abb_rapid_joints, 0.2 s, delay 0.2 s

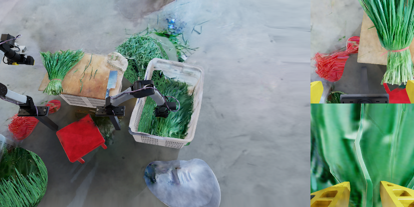R joints -87 142 76 -25 0 -80, 22 -659 -147, 0 1 -100, -12 -99 -1, 32. L joints 0 76 86 -86 0 0, 243 277 252, 24 0 -97, -1 -100 0, 94. Camera -618 -603 1333, 46 0 -89, -1 -100 0
T_ROB_R: MoveAbsJ [-86.7,141.7,76.0,-25.0,0.2,-79.5], vmax, fine, tool0;
T_ROB_R: g_MoveTo 32.4;
T_ROB_L: MoveAbsJ [-0.5,75.9,85.8,-86.1,0.0,0.1], vmax, fine, tool0;
T_ROB_L: g_MoveTo 93.6;

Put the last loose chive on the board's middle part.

T_ROB_R: MoveAbsJ [-86.6,141.9,76.1,-24.9,0.1,-79.4], vmax, fine, tool0;
T_ROB_R: g_MoveTo 7.7;
T_ROB_L: g_MoveTo 94.4;
